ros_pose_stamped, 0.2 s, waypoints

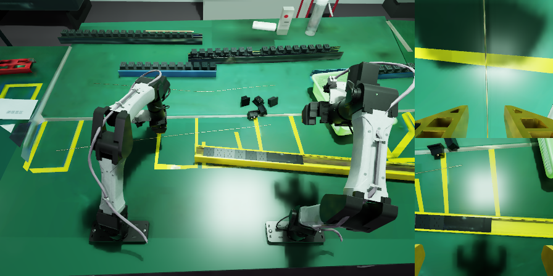R 277 -362 314, 48 -3 -88, -4 -100 1, 94. L 407 200 76, 1 1 -100, 99 14 1, 27. Camera -187 7 907, 55 -1 -84, 0 -100 1
right_pose: {position: {x: 0.2768, y: -0.3617, z: 0.3141}, orientation: {x: 0.969, y: -0.018, z: 0.247, w: 0.009}}
right_gripper: {position: 0.0940}
left_pose: {position: {x: 0.4066, y: 0.2003, z: 0.0762}, orientation: {x: -0.656, y: -0.755, z: -0.007, w: 0.002}}
left_gripper: {position: 0.0271}

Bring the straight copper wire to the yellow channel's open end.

left_pose: {position: {x: 0.4057, y: 0.1920, z: 0.0352}, orientation: {x: -0.650, y: -0.760, z: 0.005, w: 0.009}}
left_gripper: {position: 0.0260}
